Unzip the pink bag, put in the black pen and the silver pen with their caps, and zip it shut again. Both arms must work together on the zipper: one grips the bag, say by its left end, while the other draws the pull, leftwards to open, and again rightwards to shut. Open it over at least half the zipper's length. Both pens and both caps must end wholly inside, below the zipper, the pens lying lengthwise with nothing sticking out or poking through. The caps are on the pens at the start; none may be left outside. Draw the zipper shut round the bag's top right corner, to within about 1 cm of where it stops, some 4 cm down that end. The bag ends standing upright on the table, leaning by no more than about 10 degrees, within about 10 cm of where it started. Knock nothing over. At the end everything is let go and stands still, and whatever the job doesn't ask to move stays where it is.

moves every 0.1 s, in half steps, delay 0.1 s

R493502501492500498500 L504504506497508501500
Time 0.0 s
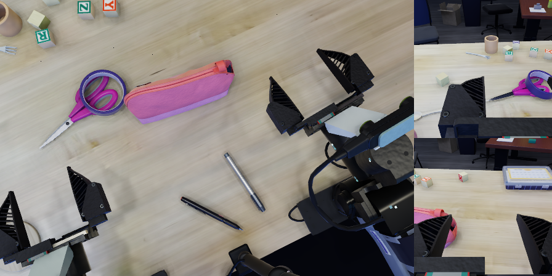C583 R539654300447514584585500553097 L436645249458505591591502542097

R488504503487500496500 L507508512495516502500
R476500504475502492489 L515514525492530503500
R471476508472506493489 L526508537494544508500
R469460514471510495487 L539498548498556513500
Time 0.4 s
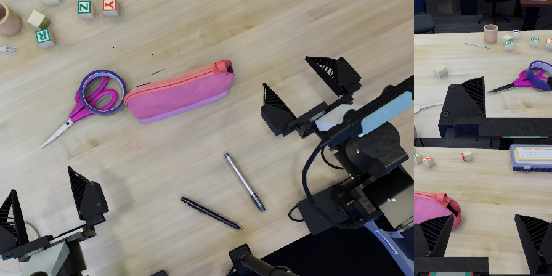C583 R536661299446527580583501555092 L435650249460512591592501540097

R474466521467516495492 L550486553503564517500
R477480520463518493489 L554474553507568521494
R477488516460518492492 L553460552512570526494
R474494512458516491489 L545448553516568528495
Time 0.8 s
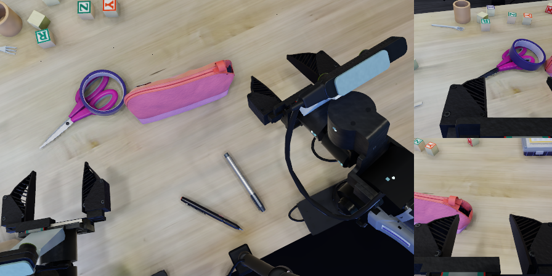C583 R528659300450548572584506554074 L438661255487527595599496515093

R473496509456514490492 L537436556518568531500
R474500508454514489489 L534442554518566531500
R474504503452512488492 L534456550516566528500
R470504497452510488488 L534472545511564523500
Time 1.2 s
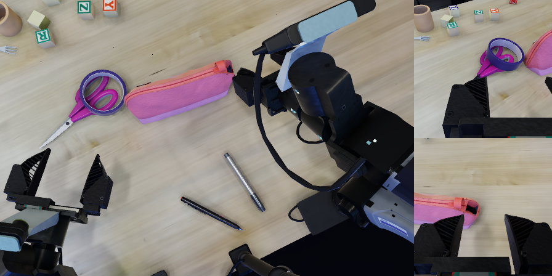C583 R523660303459568560587511547060 L443661263514529595599498486090

R466506492451506487492 L535486542507564519500
R464510487448506488489 L541500535500564513494
R466512483446504487492 L547512532496564509494
R468512480444506486488 L553518528491564505495
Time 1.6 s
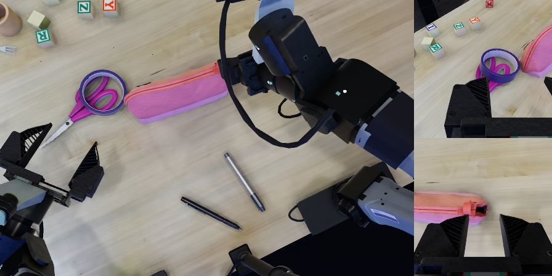C583 R516660305466583545590515541045 L443660271536531588592507461086

R470514479445506485492 L554522522490564502500
R480512477451506485493 L554522517487564498500
R491512473457504488500 L557522512487562496500
R503508470469504492500 L558520508486562493500
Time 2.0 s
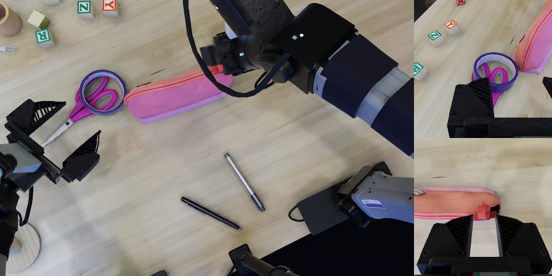C583 R510661306471592528592518536034 L445664278554539575579509439082

R507504472478502494500 L560516500485558490500
R511500477487502496500 L554508490488544488500
R510498485490502497500 L548504483486536487494
R506496487492504498500 L544500483486530489494
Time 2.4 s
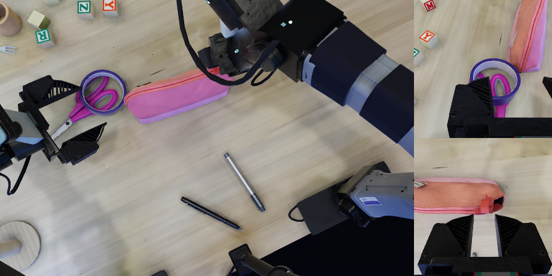C583 R509663303474595519592518535033 L449669284571545554557508418081

R505496489492504498500 L535500492486528489500
R505496494495502497500 L535502492486526489500
R504498495 L531502486486522489500
R504502497 L531502486484520488500
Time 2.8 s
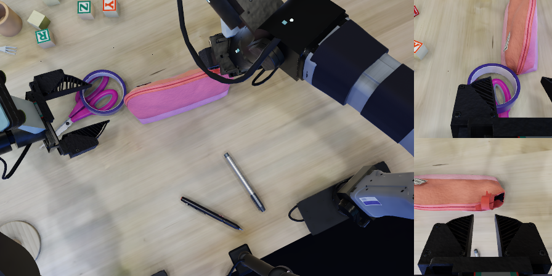C583 R510662302475595517592519533033 L451670286577546544546507411077

R503504499 L530500488483520490500
L529498492486518489500
L527496486486514489500
L525494481486508487500
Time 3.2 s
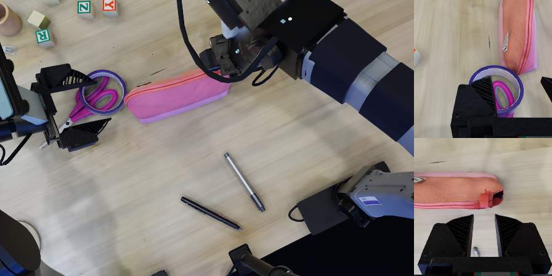C583 R510662301476596515593518533033 L452672287580548536538505408077

L520492481486506487500
L519492483486504487500
L519492485486502487500
L520492485489502486500
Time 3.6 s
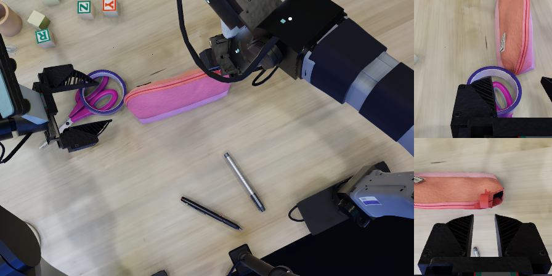C583 R510662301476596515593518533033 L453672287581549534536504407077

L519492487488502488500
L516490490492502489500
L512488494494500490500
L506488496497498492500
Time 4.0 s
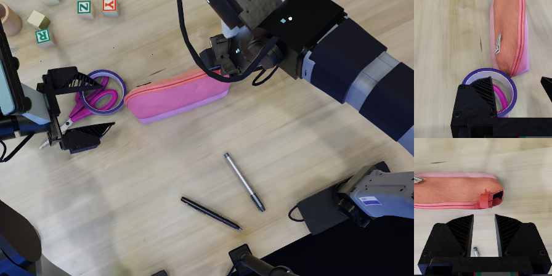C583 R510662302476596515593518533033 L454672285582548530535500406077

L504492497498498495500
L502496501
hold
hold
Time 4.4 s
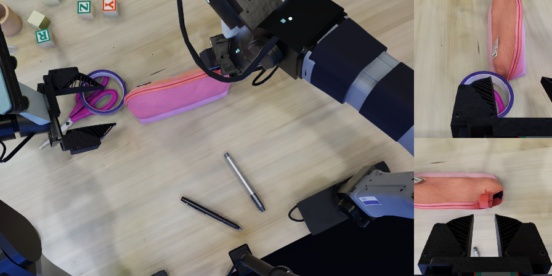C583 R510662302476596515593518533033 L455671285584546530535497406077

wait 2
R496508503 L512506503
R495518506 L525512508500504500500
R491528509 L538518514500506500495
R491534509 L543522516500506500495
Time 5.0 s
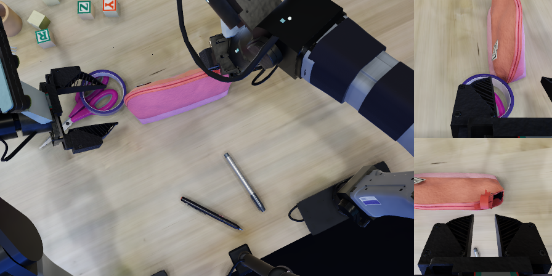C583 R510663302475596516593518533033 L457671286584545529534498406076

R494538508 L537524516
R498538504 L528526511499500502500
R500534500498502499500 L517524510
R501532498 L513518511501500503500
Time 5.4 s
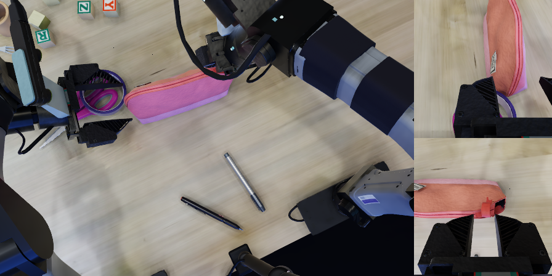C583 R508665304475595516592519533033 L463672287585545526530497405072

R501530498 L513516511
R502532496 L515516510
R504534497 L515518510502500501500
R504534497 L516518508
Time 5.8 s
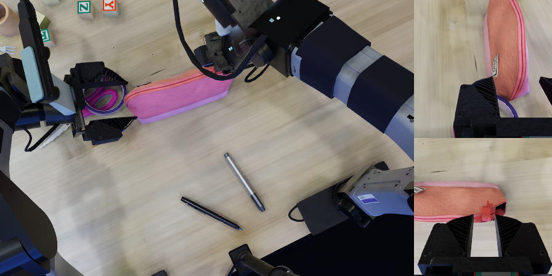C583 R507667305474595517592519533033 L466673288585546525529497404072

R504532495 L512516508
R505528494 L506514505
R505524494 L502512505
R506522492 L501512503
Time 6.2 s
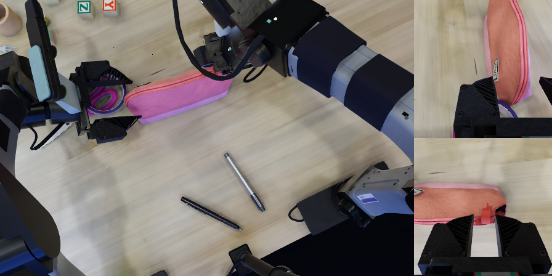C583 R507668305474595517592519533033 L467674289586546525529498404072

R506522492 L501512503
R505518494 L501512503
R502510496 L501508503
L501504503
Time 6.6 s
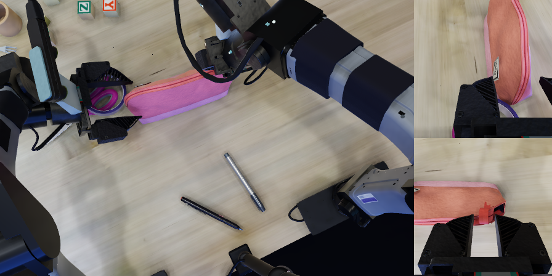C583 R508671304475596516593519533033 L467675289585546525529498404072

hold
hold
hold
hold
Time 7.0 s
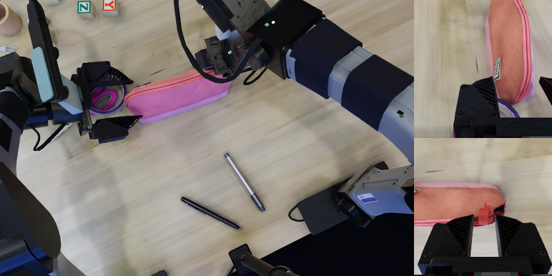C583 R508671304475596516593519532033 L467676289585546526530498405072

hold
R501500498500500500476 L500498500500502500460
R501500498500500500476 L500498500500502500460
R501500498500500500488 L500498500500502500460
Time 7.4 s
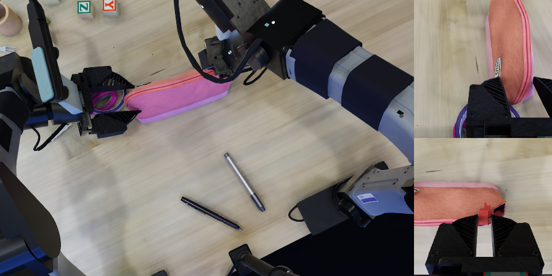C583 R508671304475596516593519532017 L467676289585546526530498405042

R501500498500500500495 L500498500498502499468
L500498500500502500474
L500498500500500500476
R501500498500498500505 L500498500500500500477
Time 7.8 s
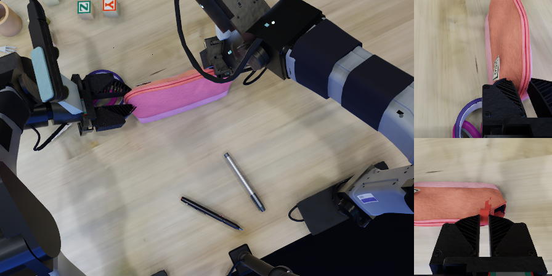C583 R508671304475595516593519531014 L468676289585546525530498405024

L500498500500500500477
hold
R492492494500498496500
R482486487501498494500
R461480479503500488500
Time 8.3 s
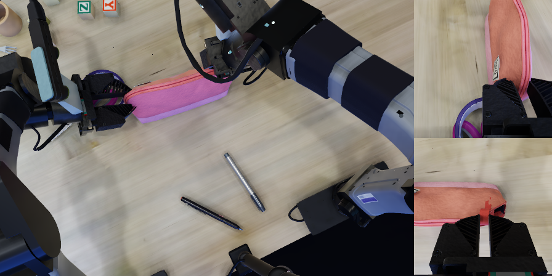C583 R508671304475595516593519531014 L468676289585546525530498405024

R441472471503500484500
R421472466504500482500
R416474466504500482500
R418476467505500485500
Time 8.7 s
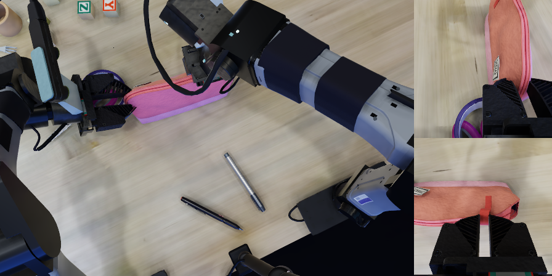C583 R500669301484597519595509531014 L468676289585546525529498404024

R426478469505498489500
R443482475503496493500
R450484478503496495500
R452488479500494496500
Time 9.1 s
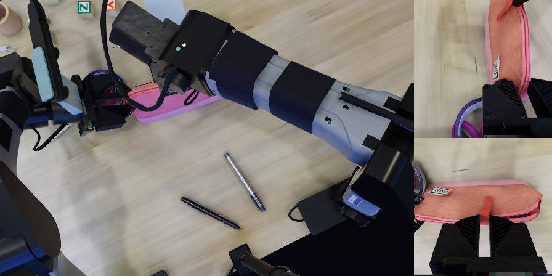C583 R490667297490597521595504530014 L468676289585546525529497404024

R451490481500494496500
R456492481500492496500
R462494482500492496500
R465496481499492497500
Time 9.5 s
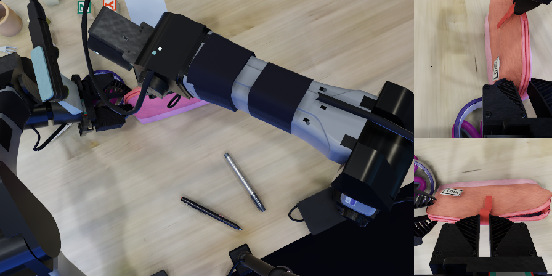C583 R485666296491597522596502528014 L468676289585546525530497405024

R467496482499490497500
R468496484499490497500
R468496484499490497500
R470498483499490497500
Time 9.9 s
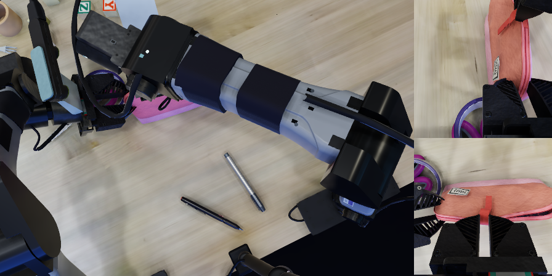C583 R482666295491597522596502528014 L468676289585546525530497405024

R477498484499490497500
R482498487499490497500
R484498488499490497500
R484498488499490497500
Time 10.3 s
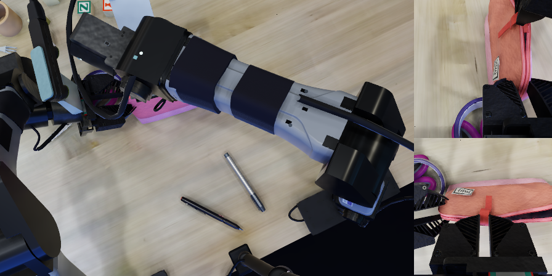C583 R480666295491597521596502528014 L468676289585546525530497405024

R484498488499490497500
R487498489501490498500
R493498492501492498500
R497498496501494498500
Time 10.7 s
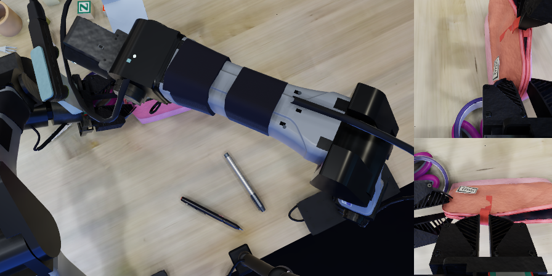C583 R479666294491597521595502530014 L468676289585546525530497405024

hold
hold
hold
hold
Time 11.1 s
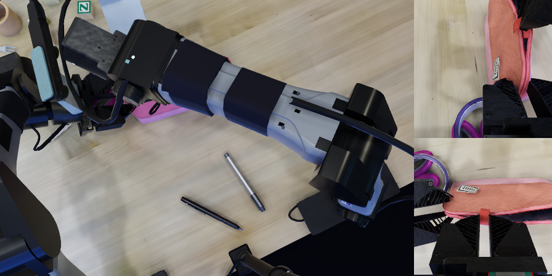C583 R478666294492597521595501531014 L468676289585546525530497405024

R500498500500498500514
R500498500500498500514
R501498503499504502509
R506500510499510502500
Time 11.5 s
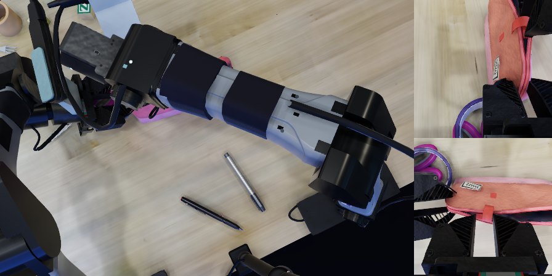C583 R478666292491597521593501537027 L468676289585546525529498404024

R507500512499512502500
R506500510499510502500
R505480507499510502500
R503462508501508503500
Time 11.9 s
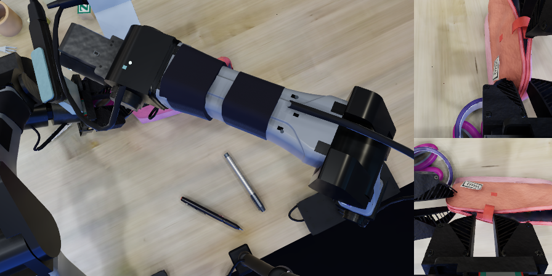C583 R477666292491597521593501536027 L468676289585546525529498404024

R517446488502506501500
R537444465499506497500
R560468440497504492505
R568474424500502496505
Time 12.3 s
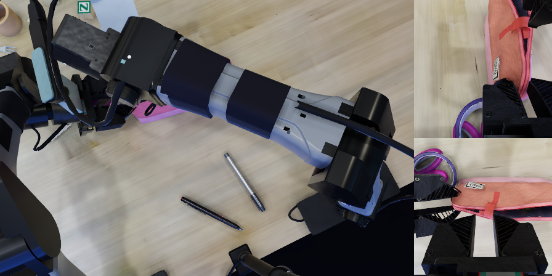C583 R477661292490597521594503533028 L468676289585546525529498404023

R573482413
R556488438
R546498447500498500500
R546508447499492497500
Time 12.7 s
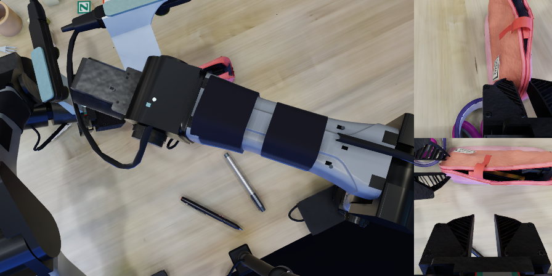C583 R486659279492598519594501535031 L468676289585546525529498404023

R555514433497488496500
R546512422493476497500
R538512421490470497500
R530510439490474497500
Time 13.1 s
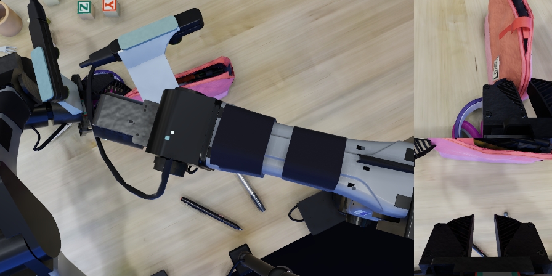C583 R494663269496599515591497542031 L468676289585546525529498404023

R531518435489470495500
R534524430486464493500
R532520438487468494500
R528522433487466494500
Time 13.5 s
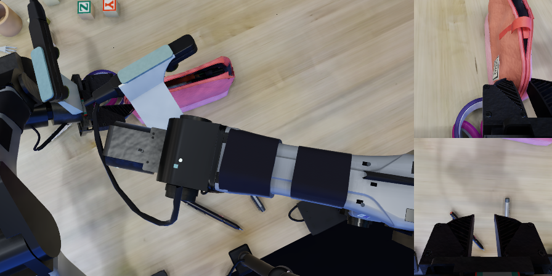C583 R497666260499600509585496553031 L468676289585546525529498404023

R525528430486462493500
R524524436487466496500
R515534436485464495500
R506540436483464494500
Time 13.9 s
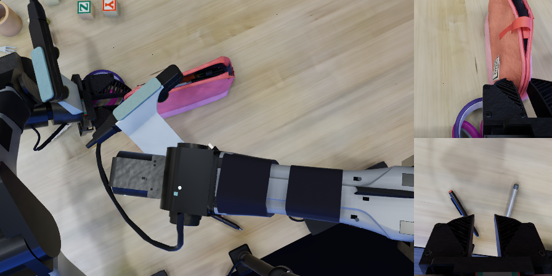C583 R501671249504600501574496568031 L468676289585546525529498404023

R503540444486468493500
R493548454487470489500
R491552469488472488500
R484546477487474489500
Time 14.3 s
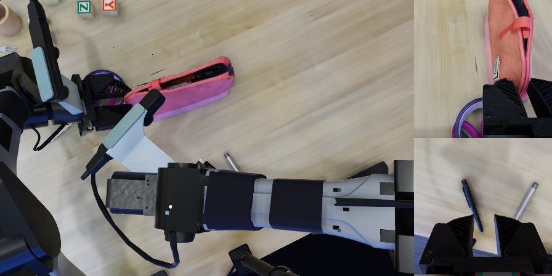C583 R500676242507600496563499578031 L468676289585546525529498404023

R479532479489476495500
R476518482491478500500
R478512485493482501500
R482512487494484499500
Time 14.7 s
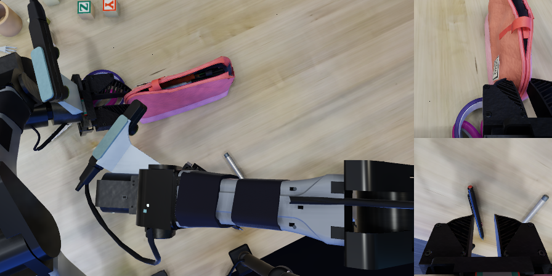C583 R497682240512599493556499583031 L468676289585546525529498404023

R485512490495486497500
R486512491495486497500
R489512490493486497500
R493510492493486497500
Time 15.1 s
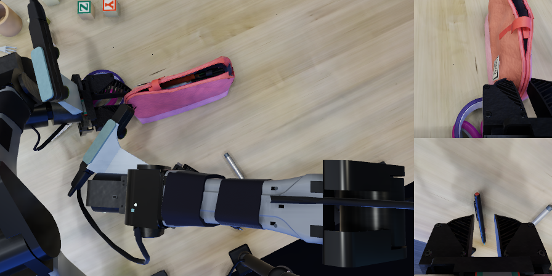C583 R494683240513599492552500585031 L468676289585546525529498404023

R497506492495490497500
R503502493496492498500
R505500494496494498500
R506500496
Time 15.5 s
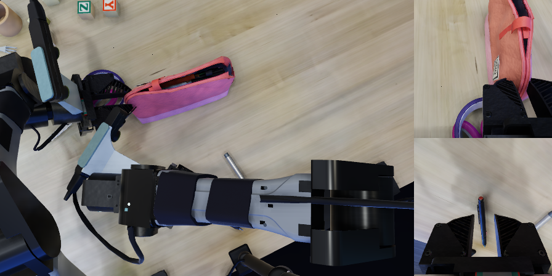C583 R492685240514599491548501587031 L468676289585546525529498404023

R506500496
R507500495
R507500495
R506500496
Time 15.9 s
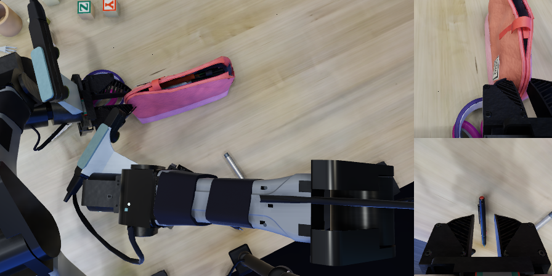C583 R492685239514599490547502588031 L468676289585546525529498404023

R507500499
R506500501
R506500501
R507500499
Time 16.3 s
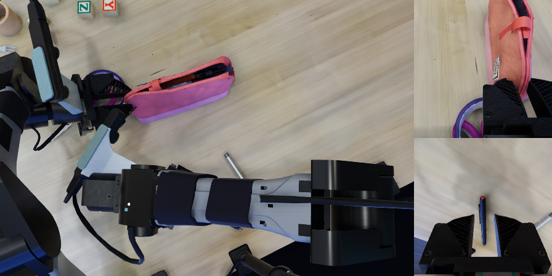C583 R492684239514598490547503588031 L468676289585546525529498404023

R507500499
R506500501
R506500501
R506500501
R507500499
R504500500
R504500500
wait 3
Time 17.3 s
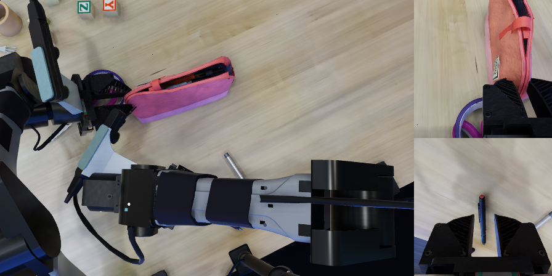C583 R493684239515598490547502588031 L468676289585546525529498404023

R504514497
R505526494
R503526493
R493528492500498504500
R482528491501498507500
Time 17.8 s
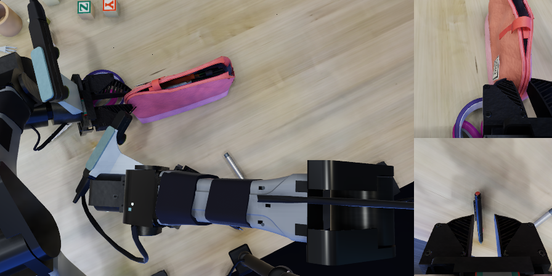C583 R496687239518598490546501589031 L468676289585546525529498404023

R481530493501498507500
R481532493501498507500
R483532494501498507500
R484532497502500505500
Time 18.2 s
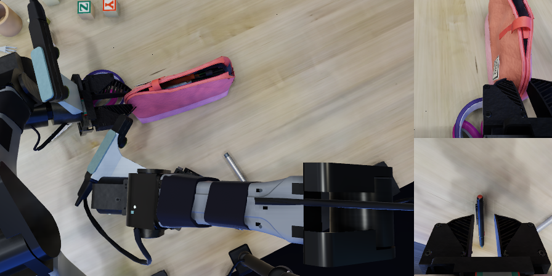C583 R496689238518598490545501589031 L468676289585546525529498404023

R482532496
R481530498502500505500
R483526498
R485520499
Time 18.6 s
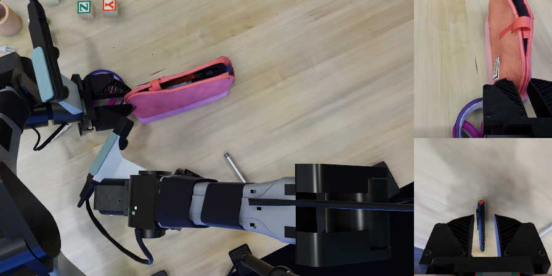C583 R496692238518598490545501589031 L468676289585546525529498404023

R485516499502500505500
R485514499
R485514499
R485514499
